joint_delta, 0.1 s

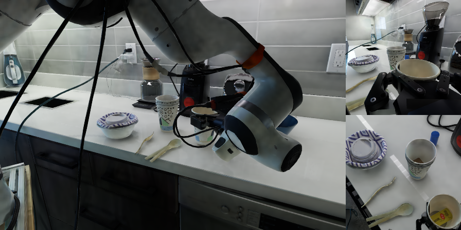R joints -27 54 -1 -87 73 76 39, 622 -20 108, 10 99 0, 99 -10 -2, 82. Camera 158 -575 357, 50 80 -34, 84 -54 -2

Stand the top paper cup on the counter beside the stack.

R501521499518501508485506
